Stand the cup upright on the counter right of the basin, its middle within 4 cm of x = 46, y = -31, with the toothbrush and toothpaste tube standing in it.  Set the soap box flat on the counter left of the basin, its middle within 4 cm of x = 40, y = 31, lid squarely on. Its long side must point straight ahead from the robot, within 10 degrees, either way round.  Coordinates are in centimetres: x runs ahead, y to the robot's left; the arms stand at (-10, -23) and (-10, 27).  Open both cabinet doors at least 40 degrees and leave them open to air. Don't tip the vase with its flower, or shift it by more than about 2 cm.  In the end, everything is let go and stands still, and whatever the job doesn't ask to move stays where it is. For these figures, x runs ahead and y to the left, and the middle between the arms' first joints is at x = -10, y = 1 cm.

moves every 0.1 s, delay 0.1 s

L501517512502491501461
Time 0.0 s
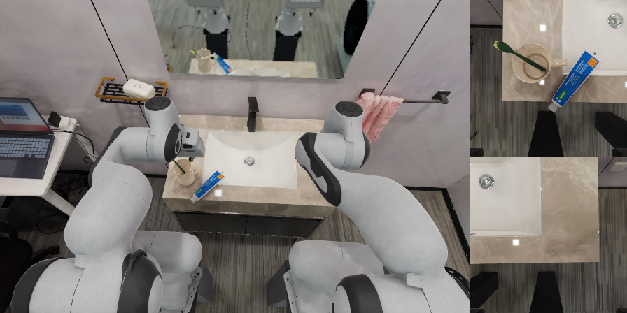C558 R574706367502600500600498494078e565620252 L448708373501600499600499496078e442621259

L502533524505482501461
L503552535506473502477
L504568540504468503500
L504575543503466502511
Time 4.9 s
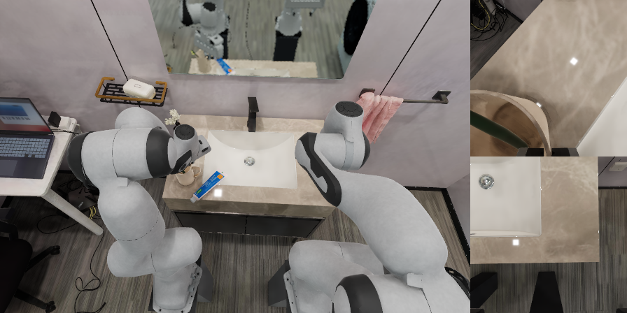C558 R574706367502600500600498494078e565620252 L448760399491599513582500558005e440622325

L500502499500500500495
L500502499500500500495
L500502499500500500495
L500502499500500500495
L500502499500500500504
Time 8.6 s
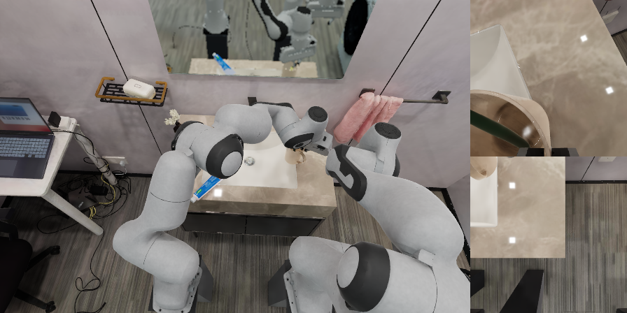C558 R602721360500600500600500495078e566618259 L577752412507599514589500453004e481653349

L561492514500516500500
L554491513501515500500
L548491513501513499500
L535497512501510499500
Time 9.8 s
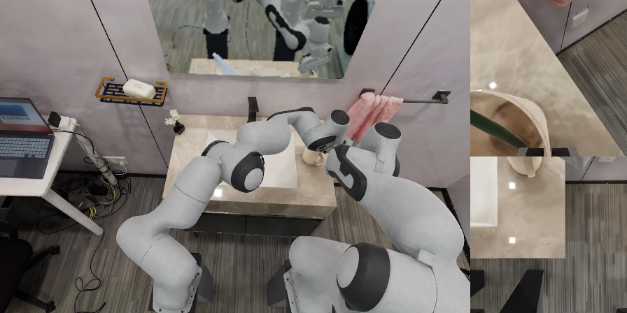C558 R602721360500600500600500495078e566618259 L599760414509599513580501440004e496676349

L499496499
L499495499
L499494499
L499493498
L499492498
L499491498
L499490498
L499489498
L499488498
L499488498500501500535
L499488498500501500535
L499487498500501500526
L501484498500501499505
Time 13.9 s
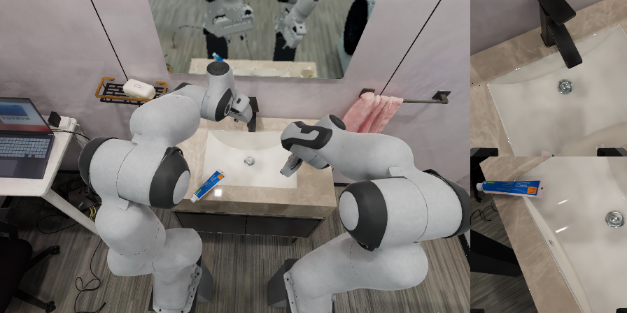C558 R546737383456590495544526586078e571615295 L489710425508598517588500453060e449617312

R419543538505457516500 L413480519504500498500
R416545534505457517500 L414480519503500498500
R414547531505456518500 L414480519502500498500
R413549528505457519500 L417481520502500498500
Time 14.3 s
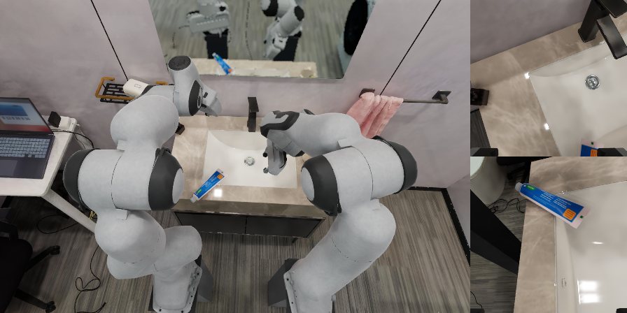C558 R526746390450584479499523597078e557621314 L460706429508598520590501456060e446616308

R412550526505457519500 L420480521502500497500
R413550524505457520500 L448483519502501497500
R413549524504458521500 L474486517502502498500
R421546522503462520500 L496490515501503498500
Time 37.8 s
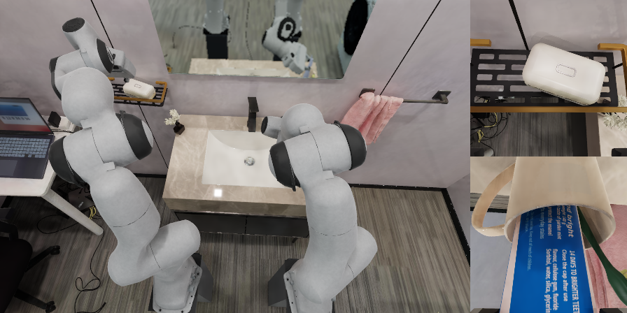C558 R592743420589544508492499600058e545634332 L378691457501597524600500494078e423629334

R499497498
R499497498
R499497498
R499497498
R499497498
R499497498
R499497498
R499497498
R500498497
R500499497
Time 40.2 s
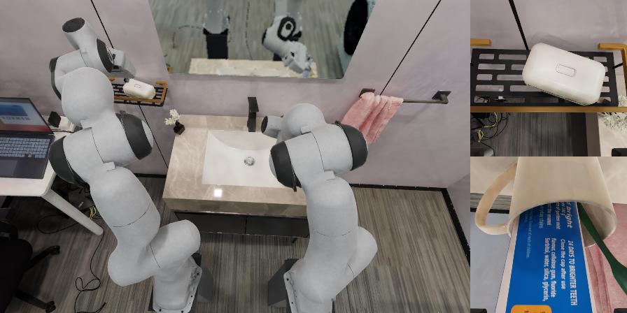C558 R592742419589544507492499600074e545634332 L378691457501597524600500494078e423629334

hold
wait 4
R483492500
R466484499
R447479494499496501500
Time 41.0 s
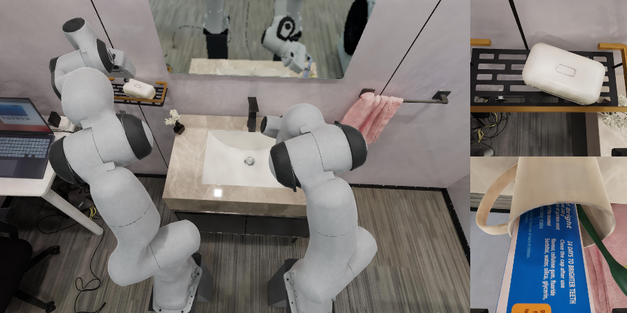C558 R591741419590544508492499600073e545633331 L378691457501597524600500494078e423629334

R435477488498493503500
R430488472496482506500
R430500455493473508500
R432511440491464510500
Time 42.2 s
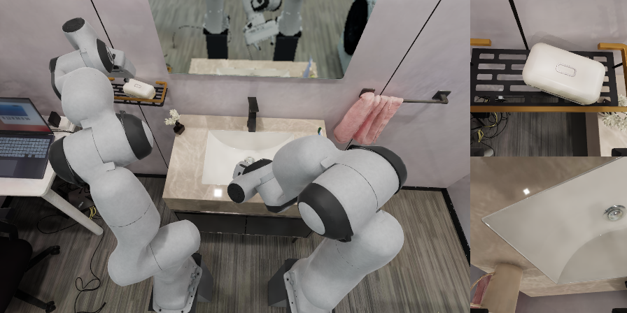C558 R528749380540566564412509546073e553618303 L378691457501597524600500494078e423629334

R444545436493461510500
R457562442495466507500
R467579447495471505500
R479594455496477502500
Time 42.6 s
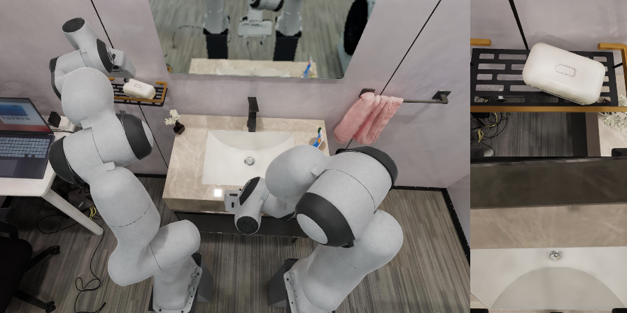C558 R513759362505571570400502506073e548619303 L378691457501597524600500494078e423629334

R487604462497481501500
R491607468498484500500
R492609471498485500500
R495603478502490500500
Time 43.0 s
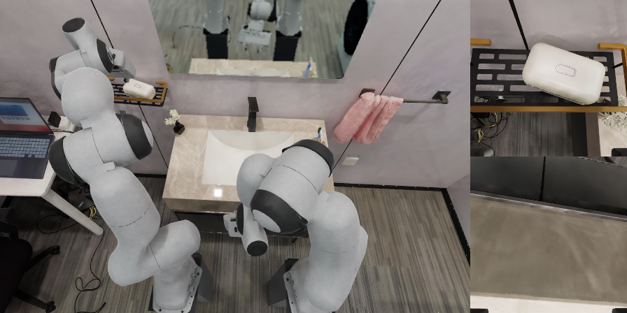C558 R509783350490570571401501484073e526633313 L378691457501597524600500494078e423629334

R498597484507495501500
R501587494513503502500
R504579500518509503500
R508571507523515503500
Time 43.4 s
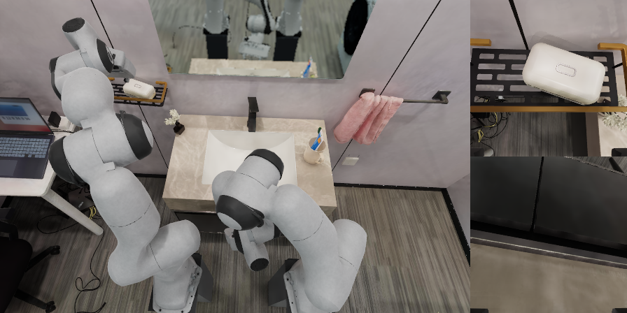C558 R509806347486562577402503479073e507657321 L378691457501597524600500494078e423629334

R510566511526519503500
R508550508519514503500e479580502 Le501499499
R506536503510509503500e494554510 Le501499499
R508532506511510503500
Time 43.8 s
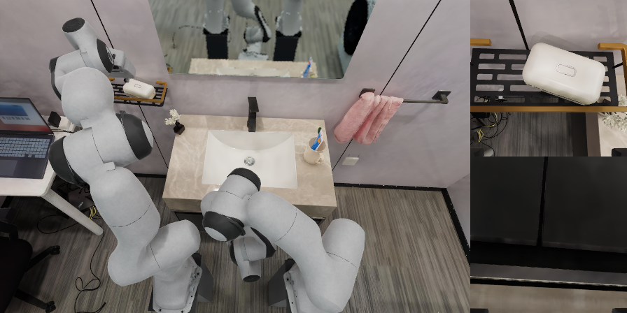C558 R510821350495542591400505492073e496681321 L378691457501597524600500494078e423629334

R510530511515514503500
R510529514515514503500
R509532513512511503500
R510531514510508503500
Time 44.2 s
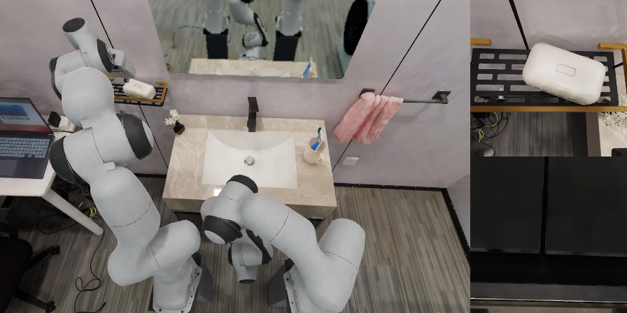C558 R511826354501528596400504500073e495693322 L378691457501597523600500494078e424629334

R511528517509506503500
R510521514506505502500
R510516509503504502500
R509511504501504502500
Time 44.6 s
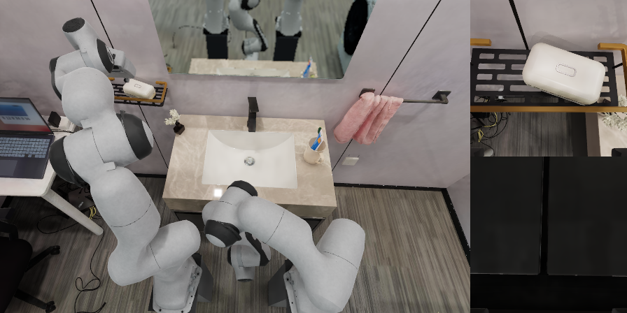C558 R511832358504520598400503503073e496702322 L378691457501597524600500494078e424629334

R508508501501504502500
R507506500500503502500
R507507500500503502500
R507507500500503502500
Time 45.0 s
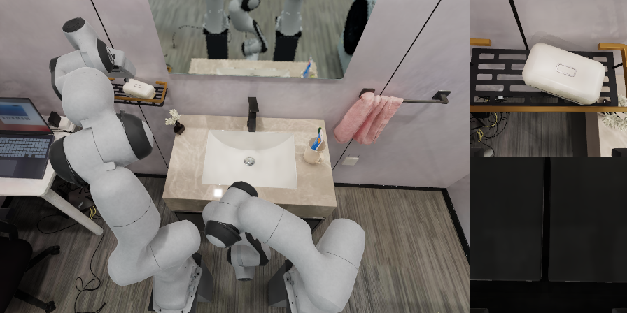C558 R512832359504520598400503504073e496704322 L378691457501597524600500494078e424629334

R506506500500502502500
R503504500
R501502500
hold
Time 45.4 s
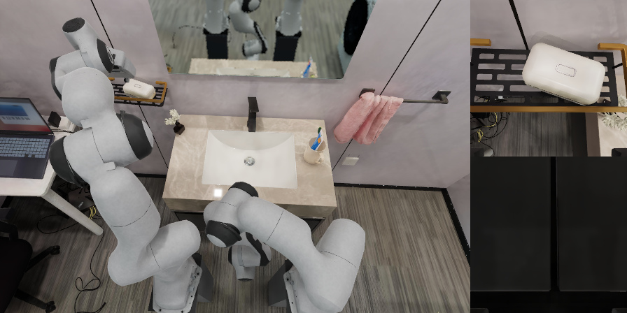C558 R513834359506520598400501506073e496706322 L378691457501597524600500494078e424629334

R498499500
R499498500
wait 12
R500498502
R500499504
R500499507
R501499509
R501499511
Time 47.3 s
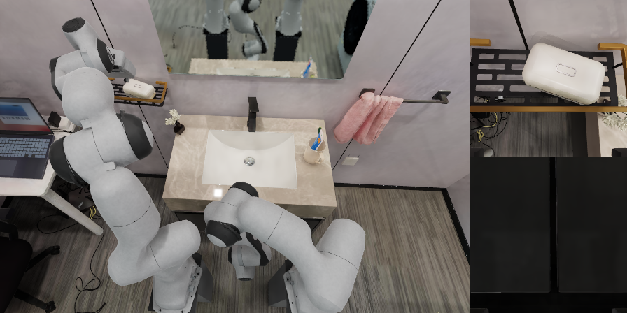C558 R513834359506519598400500506073e496706322 L378691457501597524600500494078e424629334

R500500512
R500502513
R500503514
R500505515
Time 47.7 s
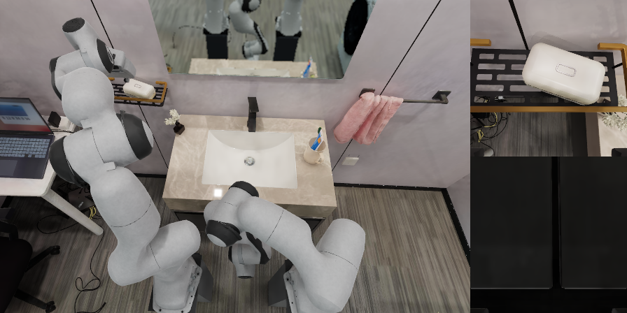C558 R514833362507518598400501507073e496705323 L378691457501597524600500494078e424629334

R499506517
R498509517
R498510518
R497514514
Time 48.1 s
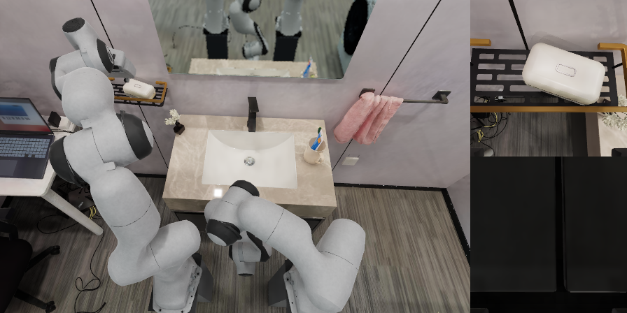C558 R514833364507518598400501507073e497705323 L378691457501597524600500494078e424629334

R497517511
R497520508
R497522506
R498524504
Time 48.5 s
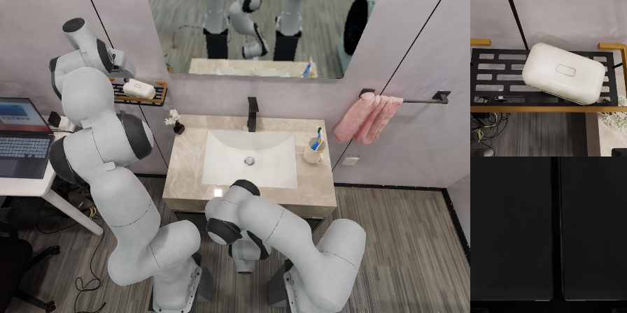C558 R514834366508518598400500508073e497705324 L378691457501597524600500494078e424629334

R499525502
R499526502
R499525502
R499525502
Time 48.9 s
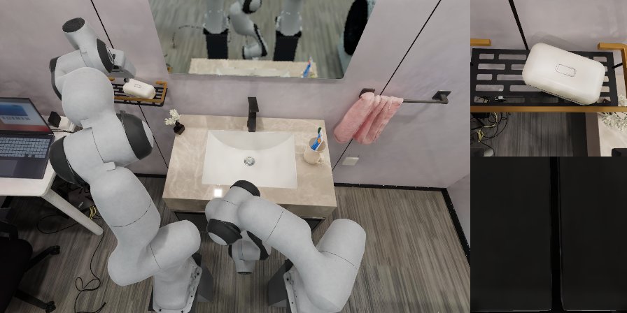C558 R514835366507518598400500508073e497707324 L378691457501597524600500494078e424629334

R499525502
R499525502
R499525502
R499525502
R499525502
R499525502
R499525502
R499527499
R498529497498499498500
R498531495498499497500
R498531495498499498500
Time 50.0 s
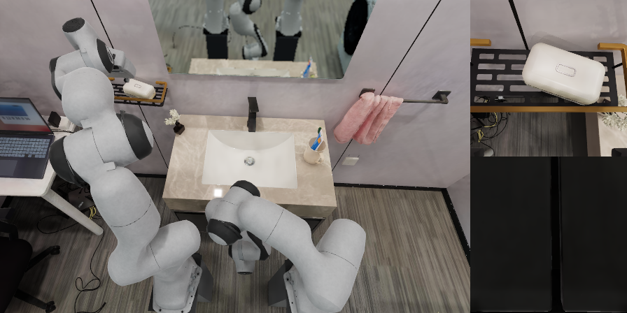C558 R514835366507518598400500507073e497707324 L378691457501597524600500494078e424629334

R498531495497499498500
R498531495496499498500
R498531495496499498500
R498531495496499498500
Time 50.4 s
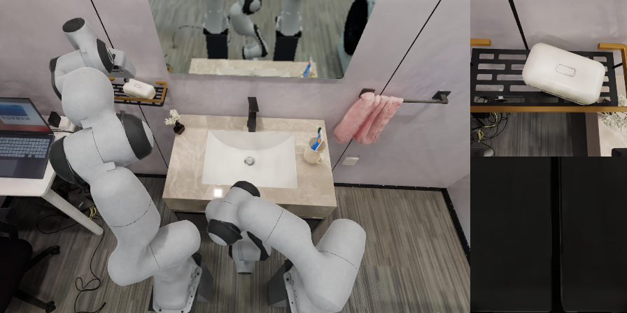C558 R514835366507516598400500507073e497708324 L378691457501597524600500494078e424629334

R498531495496499498500
R498531495496499498500
R498531495496499498500
R498531495496499498500
R498531495496499498500
R498531495496499498500
R498531495496499499500
R498531495496499500500
R498531495496499500500
R498531495496499500500
R498531495496499500500
R498531495496499500500
R498531495496499500500
R498531495496499500500
R498531495496499500500
R498531495496499500500
R498531495496499500500
R498531495496499500500
R498532495496499500500
R497533495496499500500
R497532489496499500500
R496531482496499500500
R495530474496499500500
R493529466496500500500
R493528461496500501500
R493527458495499501500
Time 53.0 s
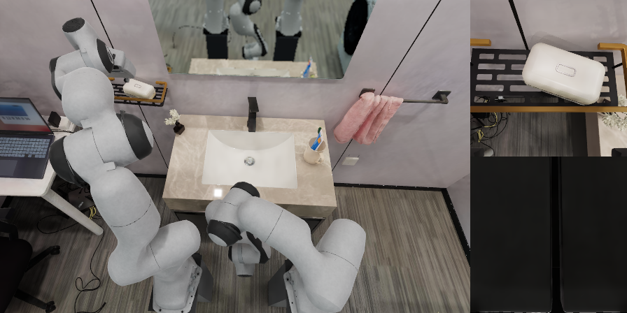C558 R514835363507515599400500507073e497708323 L378691457501597524600500494078e424629334

R493524458495498501500
R493522458495498501500
R493515462493498501500e491505481
R495515471493499501500e496506490 Le500499499
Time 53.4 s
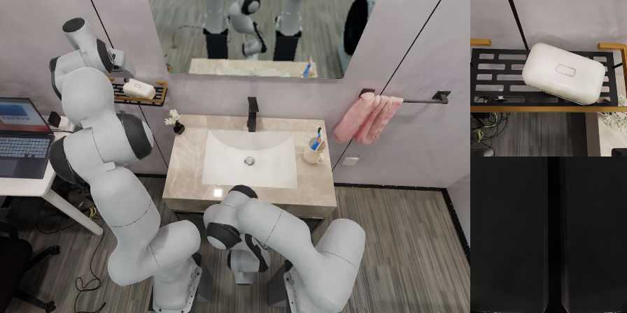C558 R513835354507517598400500507075e496709321 L378691457501597524600500494078e424629334

R496509474491499501500
R497509481492500501500e502497505 Le500499499
R498498486485501501500
R498486490479501502500
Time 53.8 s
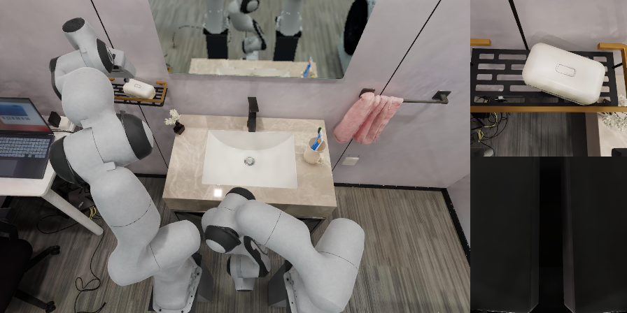C558 R512835347506520598400500506075e495707319 L378691457501597524600500494078e424629334

R498484495473500502500
R498481499470500503500
R499483502478499501500
R500488503486499500500
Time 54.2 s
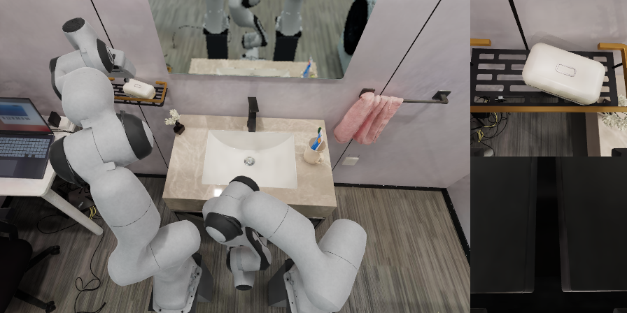C558 R511833345507542591400499508075e497696325 L378691457501597524600500494078e424629334

R500494501493498499500
R498501497495497499500
R497505495496496499500
R496505496497496499500
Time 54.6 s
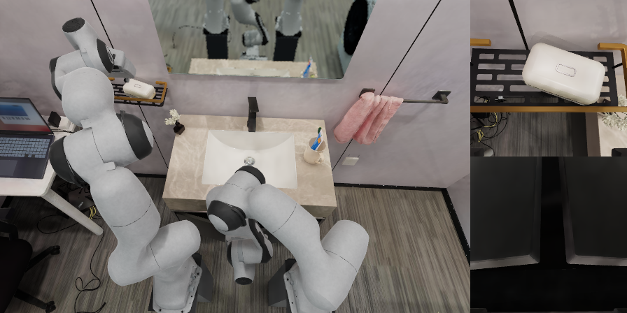C558 R512829346508548588400500509075e500688329 L378691457501597524600500494078e424629334

R497504499498497499500
R498503500
R499503501
R500502501
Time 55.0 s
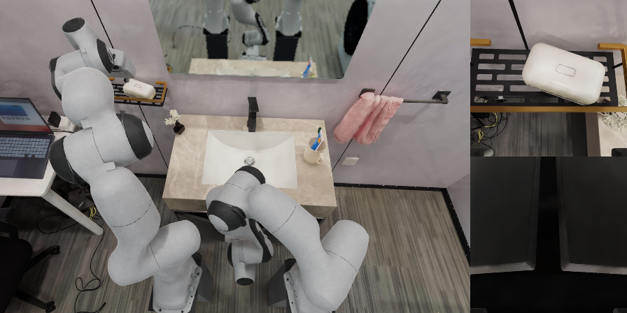C558 R511830345505549587400501506075e500688329 L378691457501597524600500494078e424629334

R501502501
R501502501
R501502501
hold
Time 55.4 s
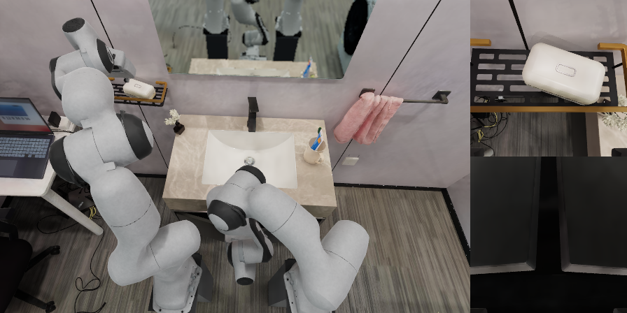C558 R512830346505550587400501506075e500688329 L378691457501597524600500494078e424629334

hold
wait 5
R500502510492501501500
R501502520484501502500
R503504531479501502500
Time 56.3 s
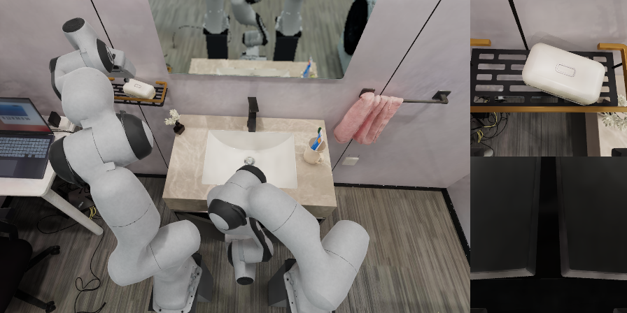C558 R511832345505553585400500505075e502688331 L378691457501597524600500494078e423629334

R505502539478502502500
R504509535481502501500
R502518525484501501500
R498519508487500501500
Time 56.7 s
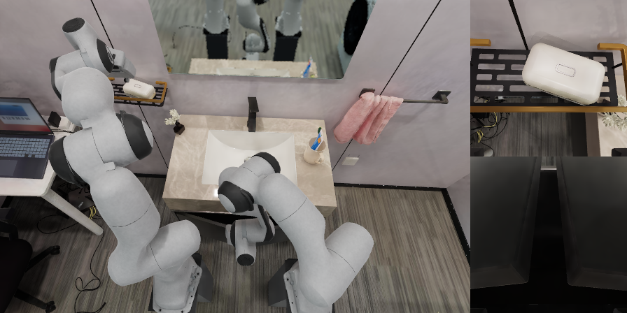C558 R512836355505571571400501507075e510684340 L378691457501597524600500494078e423629334

R496518493488500502500
R495514481487500502500
R495510474485500502500
R494506473484500502500
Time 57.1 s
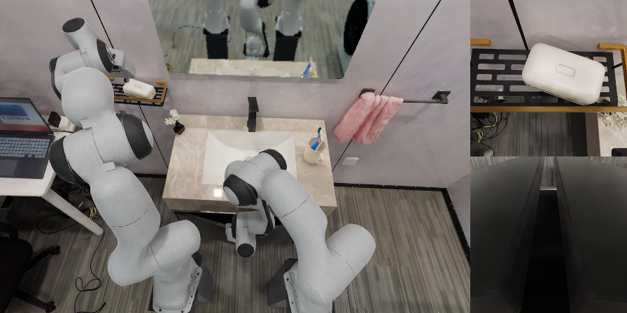C558 R512841354505580560400501507075e514686345 L378691457501597524600500494078e423629334

R494505471483500502500
R494505470485500502500
R494505470487500502500
R493504470489501501500
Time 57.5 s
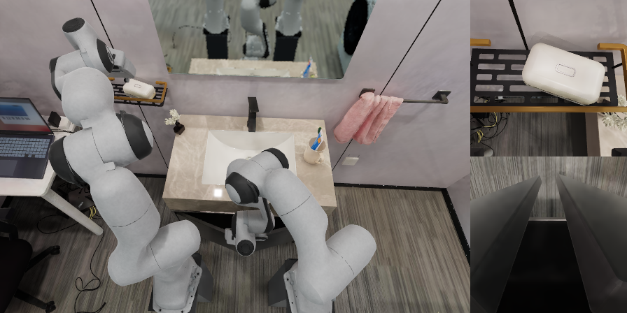C558 R511842346504588547400501506075e516686346 L378691457501597524600500494078e423629334

R493504469491501501500
R490503468492501501500
R489502467492501500500
R486501464492503500500
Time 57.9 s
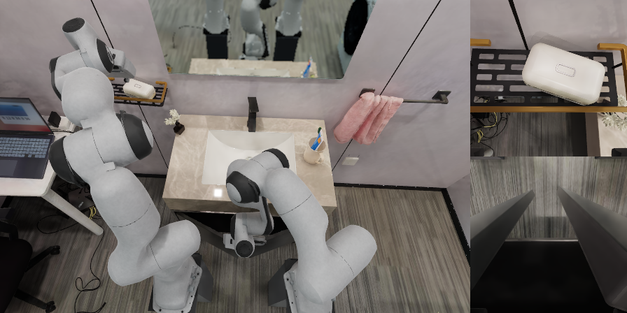C558 R508843338502592539400500505075e516687346 L378691457501597524600500494078e423629334

R485501462492506500500
R483500459493511499500
R482500456493515499500
R480500454493518500500
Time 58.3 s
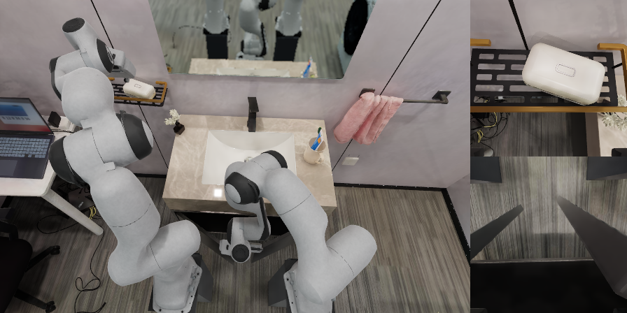C558 R504843328502595532400499509075e515688346 L378691457501597524600500494078e423629334

R480500456493518500500
R486500467495515500500
R488501472496514500500
R490502476496513499500
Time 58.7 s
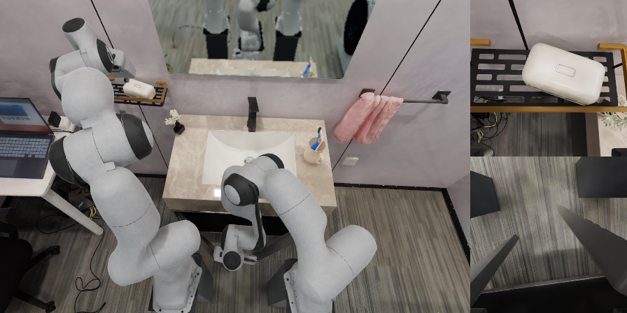C558 R498843316505597525402499521075e514690345 L378691457501597524600500494078e423629334

R490502477496513499500
R491502479497511499500
R492502481497510499500
R494502483498509499500
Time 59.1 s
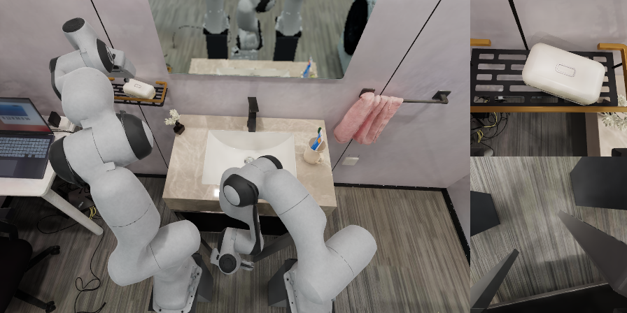C558 R495843311506597522404500529075e513691344 L378691457501597524600500494078e423629334

R495501484498509499500
R496501485499509499500
R496501485499509499500
R496501486499509499500
